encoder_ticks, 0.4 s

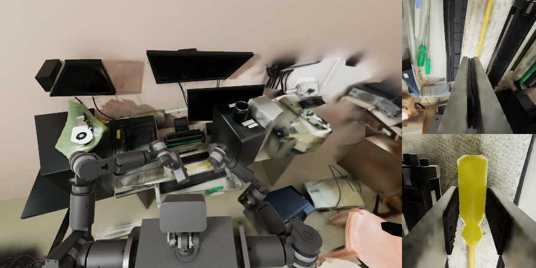R joints 159 -103 36 60 37 -97 -51, 521 -136 27, 30 8 -95, -91 -26 -31, 22. L joints -47 98 43 -83 44 -43 4, 417 34 122, 35 -20 -92, 88 40 25, 0. Camera -85 -32 1056, 63 -3 -77, -3 -100 1
3856,881,2462,2728,2468,947,1467,22,1516,3162,2537,1104,2544,1562,2093,0

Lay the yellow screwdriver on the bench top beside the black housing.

3851,881,2456,2728,2462,950,1469,37,1518,3162,2539,1102,2544,1563,2090,0
